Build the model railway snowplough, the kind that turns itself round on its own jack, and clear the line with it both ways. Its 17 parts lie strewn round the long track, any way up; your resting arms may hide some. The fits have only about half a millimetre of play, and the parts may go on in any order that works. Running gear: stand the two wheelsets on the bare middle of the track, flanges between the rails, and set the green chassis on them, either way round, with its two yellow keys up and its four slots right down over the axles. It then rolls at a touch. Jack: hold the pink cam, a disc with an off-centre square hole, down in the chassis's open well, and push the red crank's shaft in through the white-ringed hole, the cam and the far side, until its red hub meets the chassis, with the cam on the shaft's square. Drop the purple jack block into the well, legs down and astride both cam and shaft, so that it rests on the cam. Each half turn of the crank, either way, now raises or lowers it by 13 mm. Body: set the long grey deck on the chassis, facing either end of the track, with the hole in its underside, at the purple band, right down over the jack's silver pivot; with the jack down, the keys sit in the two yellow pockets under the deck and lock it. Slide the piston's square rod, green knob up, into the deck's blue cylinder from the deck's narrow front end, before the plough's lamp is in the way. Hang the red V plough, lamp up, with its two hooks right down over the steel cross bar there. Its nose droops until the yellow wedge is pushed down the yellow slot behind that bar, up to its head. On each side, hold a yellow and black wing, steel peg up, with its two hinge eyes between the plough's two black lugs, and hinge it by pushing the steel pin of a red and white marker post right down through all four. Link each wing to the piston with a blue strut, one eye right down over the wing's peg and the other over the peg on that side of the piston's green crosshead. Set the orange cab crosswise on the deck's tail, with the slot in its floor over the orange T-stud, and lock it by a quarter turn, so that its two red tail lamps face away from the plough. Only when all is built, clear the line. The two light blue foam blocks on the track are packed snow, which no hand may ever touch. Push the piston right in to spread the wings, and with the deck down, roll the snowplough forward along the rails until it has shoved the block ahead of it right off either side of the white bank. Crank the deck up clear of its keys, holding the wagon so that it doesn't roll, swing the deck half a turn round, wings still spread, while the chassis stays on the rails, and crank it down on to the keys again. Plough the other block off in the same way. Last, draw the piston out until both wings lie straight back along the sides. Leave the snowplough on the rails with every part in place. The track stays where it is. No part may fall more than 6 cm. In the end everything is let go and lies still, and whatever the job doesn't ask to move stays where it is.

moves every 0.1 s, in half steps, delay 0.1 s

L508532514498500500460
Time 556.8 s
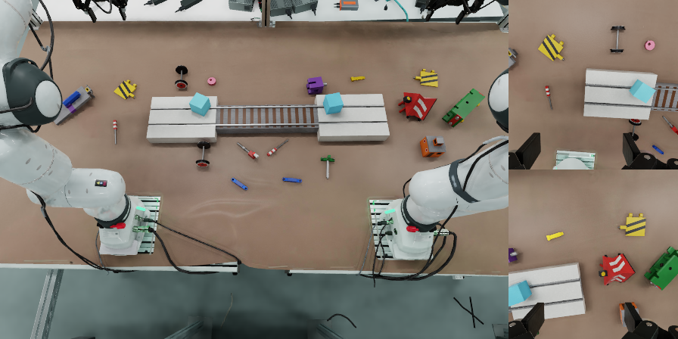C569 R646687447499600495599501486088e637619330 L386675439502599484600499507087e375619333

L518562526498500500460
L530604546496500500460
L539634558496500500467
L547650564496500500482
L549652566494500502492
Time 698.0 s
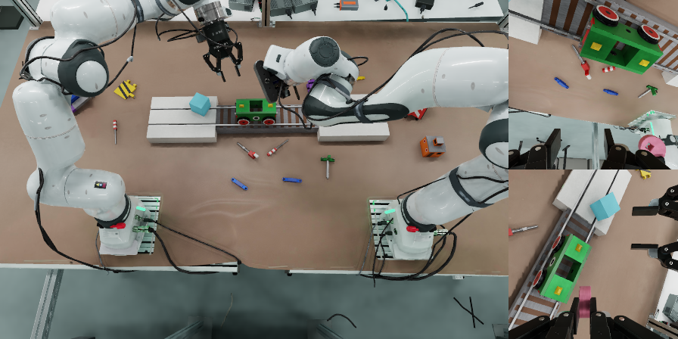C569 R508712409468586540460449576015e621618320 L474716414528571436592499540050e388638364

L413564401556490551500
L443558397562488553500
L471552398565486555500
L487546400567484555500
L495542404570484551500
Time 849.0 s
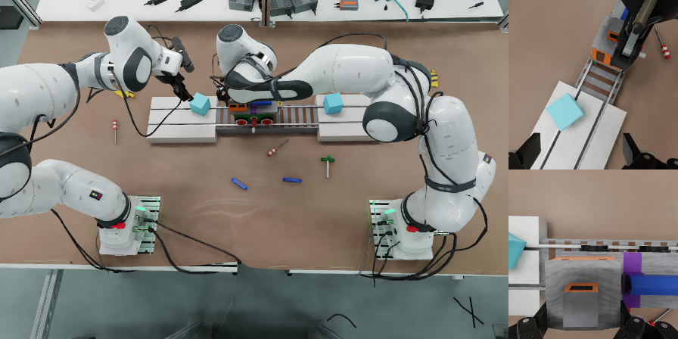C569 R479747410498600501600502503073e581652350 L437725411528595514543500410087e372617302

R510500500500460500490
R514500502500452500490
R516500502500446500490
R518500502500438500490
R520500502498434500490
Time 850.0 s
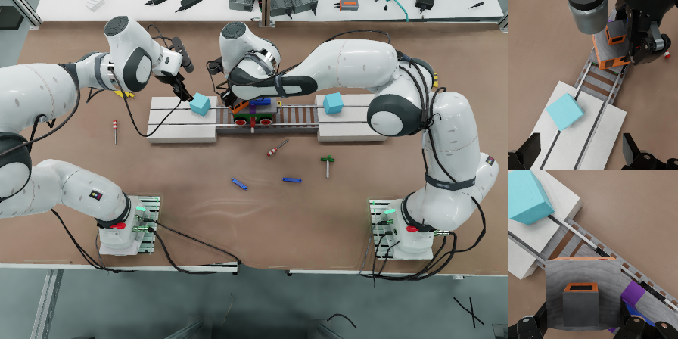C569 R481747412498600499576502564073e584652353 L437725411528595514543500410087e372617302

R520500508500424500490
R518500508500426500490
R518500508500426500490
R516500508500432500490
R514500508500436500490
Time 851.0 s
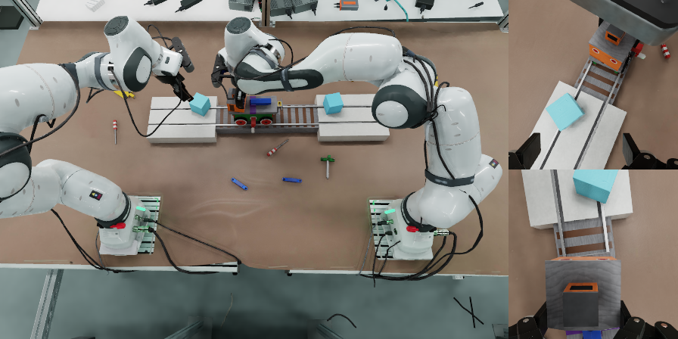C569 R484747416498600499510501599073e587653358 L437725411528595514543500410087e372617302

R508500500498476498490
R508500498498484498490
R508500498498488498490
R508500498498490498490
R508500498498492498490
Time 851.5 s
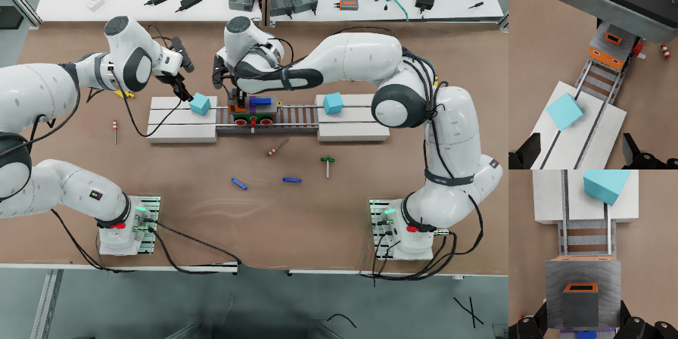C569 R484747416499600499501501600073e587653358 L437725411528595514543500410087e372617302

R508500496498494500490
R506500496
R504500496
R502500496
R502500496
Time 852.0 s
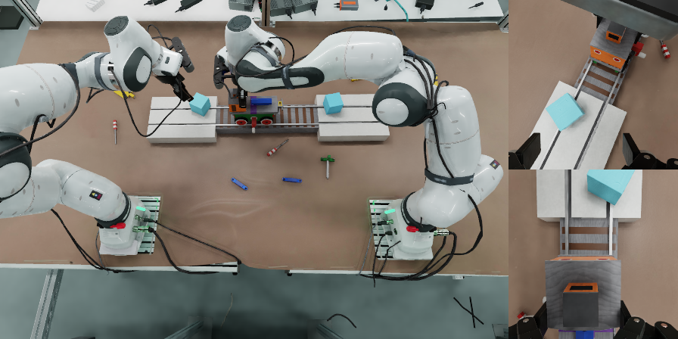C569 R484747417499600498498502600073e588654359 L437725411528595514543500410087e372617302

R502500496
R502500496
R502500496
R502500496
R502500496
R502500496
R502500496
R502500496
R502500496
R502500496
R502500496
R502500496
R502500496
R502500496
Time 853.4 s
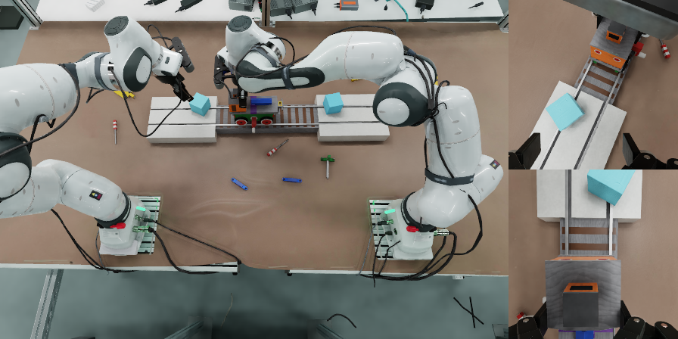C569 R485747417498600499498501600073e588653359 L437725411528595514543500410087e372617302

R502500496
hold
R502500496500500498514
R502500498500500498514
R500500498500500498514
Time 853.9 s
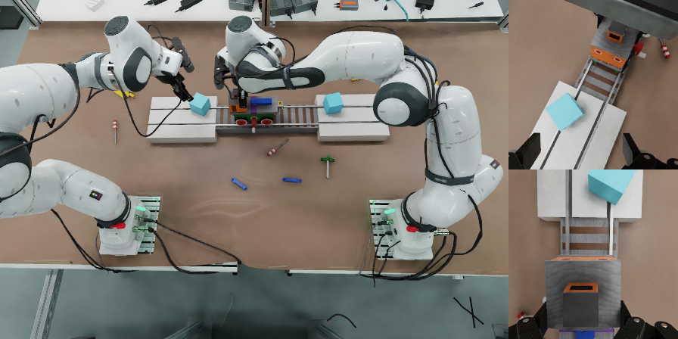C569 R485747416499600498498501600076e588653359 L437725411528595514543500410087e372617302

R500498500500500500508
R496490504
R494488508
R494488508
R494492506
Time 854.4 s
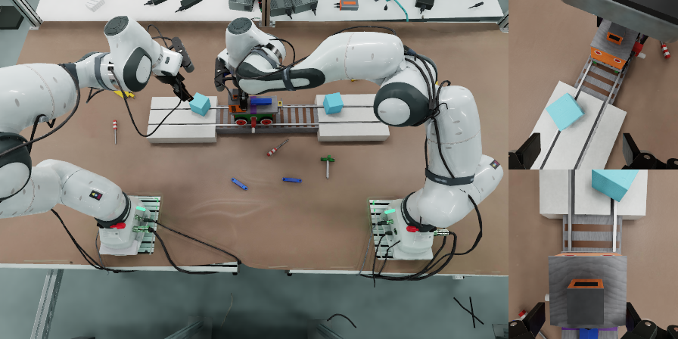C569 R485748415499600498498502600087e588653359 L437725411528595514543500410087e372617302

R496496506
R496500504
R496502504
R496502504
R496502504
R496502504
R496504502
R496504502
R496504500
R496504500
R496504500
R498504500
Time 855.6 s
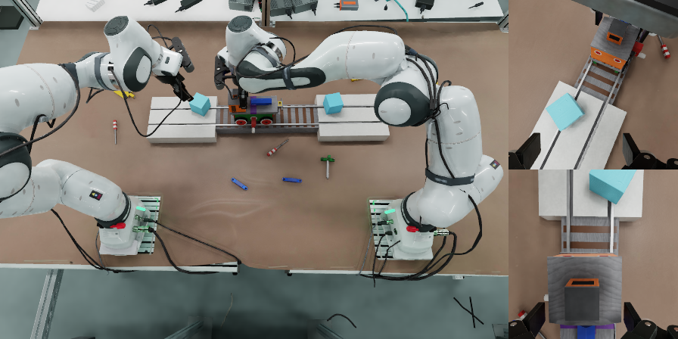C569 R485747416499600499498501600087e588652358 L437725411528595514543500410087e372617302

hold
hold
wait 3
R498482498
R500464498
R500448498
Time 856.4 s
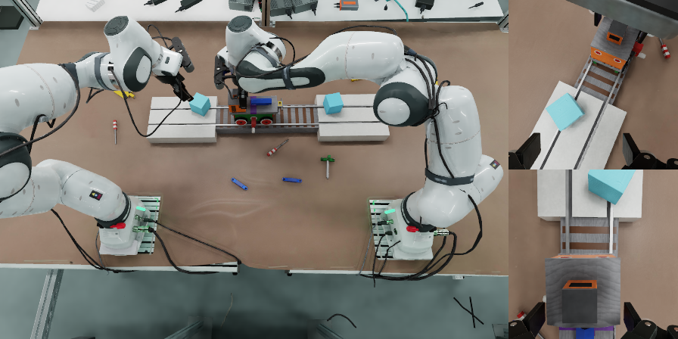C569 R485747417498600499498501600087e588653359 L437725411528595514543500410087e372617302

R504438496
R508432492
R512428490
R540434472498500494500
R568442457496500492500
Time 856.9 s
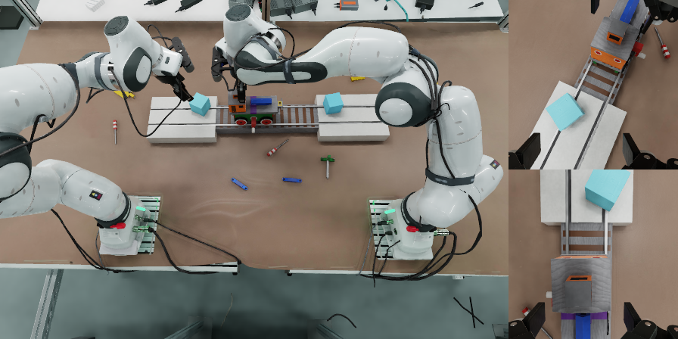C569 R484737418498600500499500600087e589651357 L437725411528595514543500410087e372617302

R605478435496502488500
R637510419496504486500
R661540408496504482500
R669554404498506484500
R671560402500508484500
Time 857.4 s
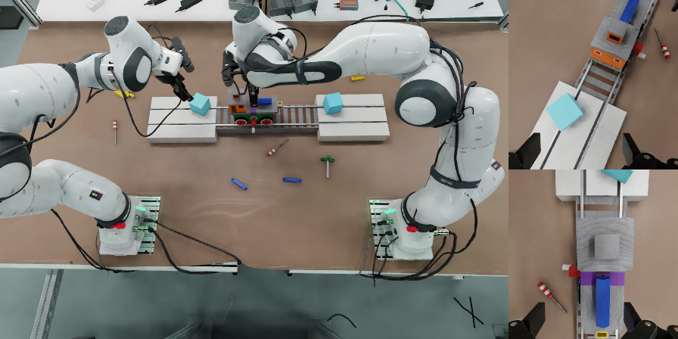C569 R498736409506600497499503600087e596641352 L437725411528595514543500410087e372617302

R671560402500508486500
R671556402500508486500
R669554404502508486500
R667552406502508486500
R665552406502510488500
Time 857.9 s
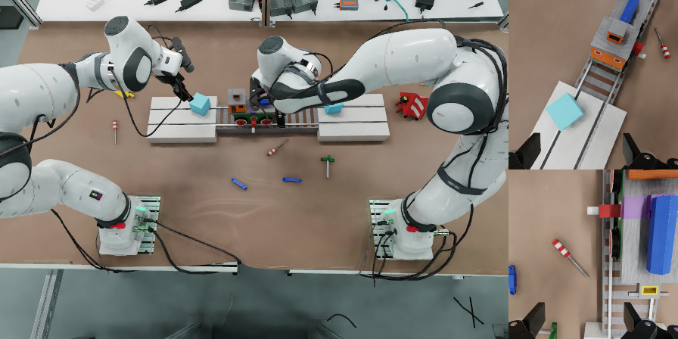C569 R524748394517598496501504600087e607629343 L437725411528595514543500410087e372617302

R665552408504510488500
R665552410504510488500
R659550415504508490500
R651548419504508490500
R633548433504508492500
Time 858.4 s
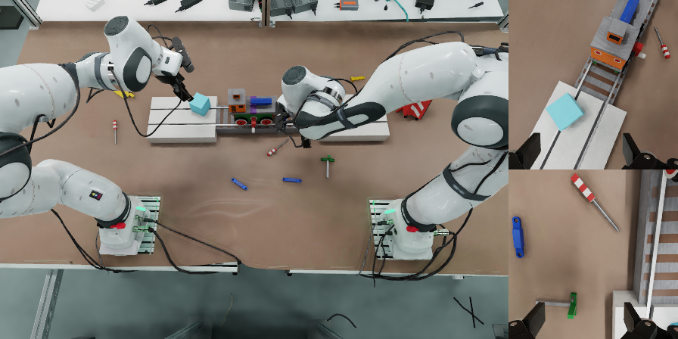C569 R549760379526596495503505600087e613623333 L437725411528595514543500410087e372617302

R615548447506508494500
R586548467506506498500
R566548483506506500500
R548532496506504500500
R536518502506502500500
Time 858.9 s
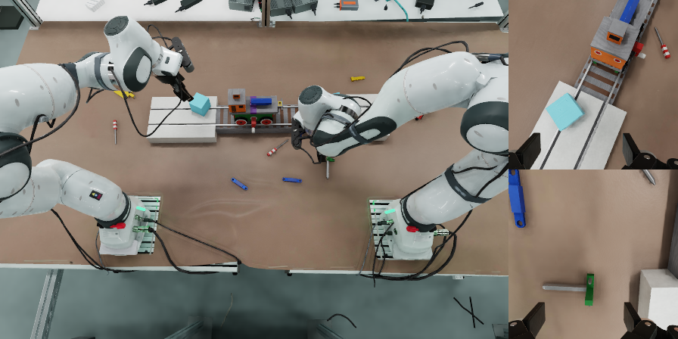C569 R563769371529595493506505600087e616621329 L437725411528595514543500410087e372617302

R526510504506502500500
R522506504506500500500
R522506504506500500500
R522506504506500500500
R522506502
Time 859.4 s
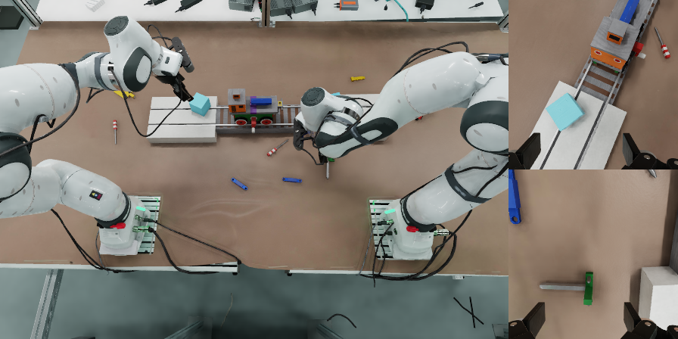C569 R565771371529596494507504600087e616621330 L437725411528595514543500410087e372617302

R516502500
R510496500
R504492502
R502490502
R500492502
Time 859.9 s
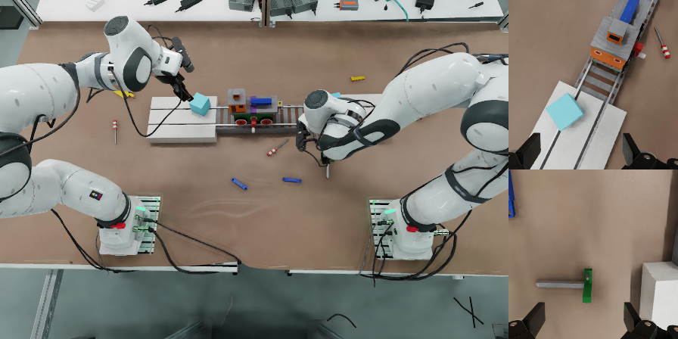C569 R567772371529596495507503600087e616621329 L437725411528595514543500410087e372617302

R502494500
hold
hold
hold
hold
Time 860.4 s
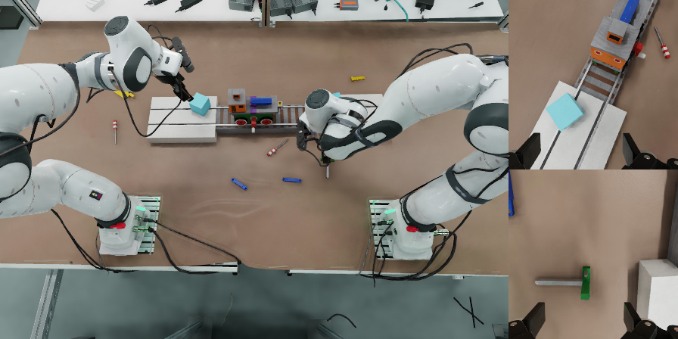C569 R567771371529596496507502600087e617620328 L437725411528595514543500410087e372617302

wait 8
R500508498500500500460
R500512496500500500460
R502514496500500500460
R502518496502502502473
R502524498502502504488
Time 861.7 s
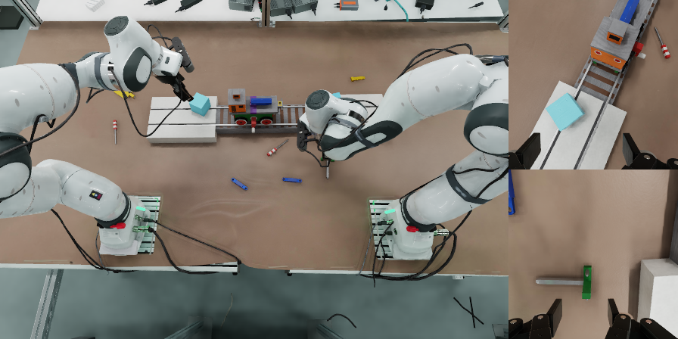C569 R568771371529596496507502600050e617620328 L437725411528595514543500410087e372617302

R500522500
R502526500
R502528502
R502526504
R502528504
